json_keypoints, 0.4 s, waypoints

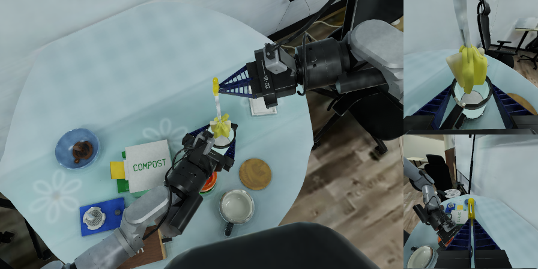R 454 -107 341, 12 96 -27, 98 -8 16, 7. L 442 -117 103, 68 -68 -26, -71 -71 0, 88. Camera 148 7 867, 37 -9 -92, -23 -97 0
{"right": {"points": [439.2, -221.9, 372.6, 440.6, -106.1, 338.5, 467.3, -108.4, 342.7]}, "left": {"points": [360.3, -35.2, 134.8, 404.1, -155.3, 103.6, 480.3, -79.0, 103.3]}}

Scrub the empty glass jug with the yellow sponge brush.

{"right": {"points": [439.2, -222.9, 287.9, 444.2, -107.4, 254.1, 463.9, -109.1, 257.1]}, "left": {"points": [360.4, -34.9, 135.1, 408.7, -150.4, 104.0, 475.9, -83.3, 103.8]}}
